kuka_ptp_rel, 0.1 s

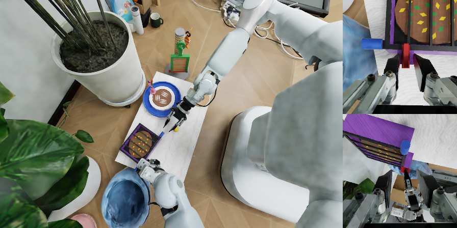R joints 4 42 -74 110 -139 11 -2, 424 62 331, 37 75 -54, -93 24 -30, 35. L joints 7 -19 51 -114 -99 32 -36, 470 257 297, 49 -12 -87, -25 -97 -1, 19. Camera 357 189 1068, 10 -27 -96, -94 -33 0

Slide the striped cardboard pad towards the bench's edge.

R: PTP_REL {A1 -0.02, A2 0.03, A3 0.00, A4 0.03, A5 0.00, A6 0.04, A7 -0.05}
R: GRIP(35.7)
L: PTP_REL {A1 -0.01, A2 -0.03, A3 -0.01, A4 -0.01, A5 -0.01, A6 -0.02, A7 -0.07}
L: GRIP(23.5)
